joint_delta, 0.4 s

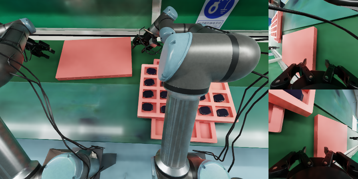R joints 89 -47 79 -118 -55 -7, 711 19 62, -5 57 -82, -7 82 57, 75. L joints 119 -36 55 -93 -122 29, 655 617 58, 5 -57 -82, -8 82 -57, 78. Camera 77 -3 754, 43 4 -90, 4 -100 -3

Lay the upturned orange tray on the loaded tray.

R508521508465500511432 L491509523465499490430
